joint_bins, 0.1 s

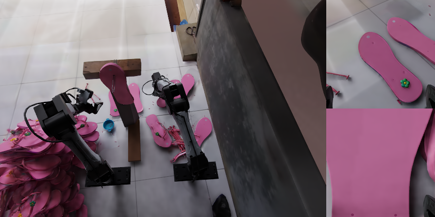R joints 16 161 118 -36 13 45, 520 -96 29, 23 -17 -96, -50 -86 4, 97. L joints 31 124 61 5 48 48, 435 330 175, 69 -44 -57, -53 -85 1, 95. Camera -112 -48 1089, 46 -3 -89, -6 -100 0

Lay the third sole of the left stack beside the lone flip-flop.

128 128 128 128 128 128 253 128 128 128 128 128 128 249
